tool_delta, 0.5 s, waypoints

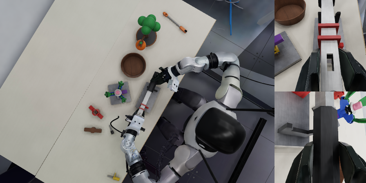R 86 978 81, -76 53 -37, -64 -69 33, 32. L 17 979 -63, 35 54 77, 91 -1 -41, 20. Camera 1083, 0 100 4, 100 0 0

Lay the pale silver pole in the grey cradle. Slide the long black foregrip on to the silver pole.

R517500511500501499488 L502500501500501500487
